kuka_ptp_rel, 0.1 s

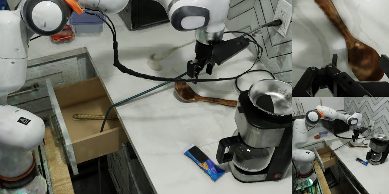R joints 49 29 -53 -93 26 111 -121, 654 73 111, -1 2 -100, -93 -37 0, 72. Camera 149 -748 940, 24 67 -70, 94 -34 0

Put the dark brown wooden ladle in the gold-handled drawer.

PTP_REL {A1 -2.67, A2 1.73, A3 1.59, A4 2.61, A5 0.51, A6 -0.60, A7 -4.02}
GRIP(72.2)
